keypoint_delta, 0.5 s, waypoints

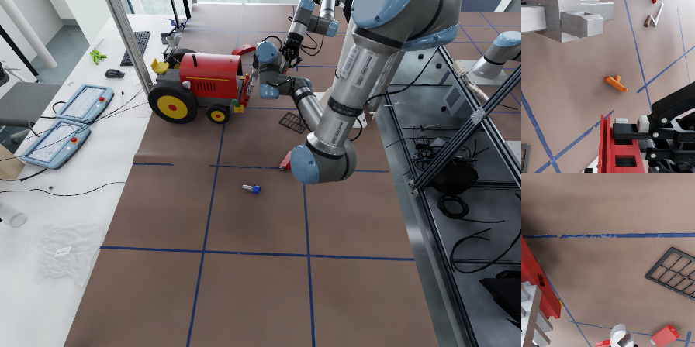R 108 792 1134, -33 71 -63, 95 25 -21, 15. L 108 757 1084, 30 71 64, 33 -70 63, 51. Camera 1009, 0 83 56, 100 0 0

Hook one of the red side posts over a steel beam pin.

R500500500514504496486497503 L501500500483536469516465533
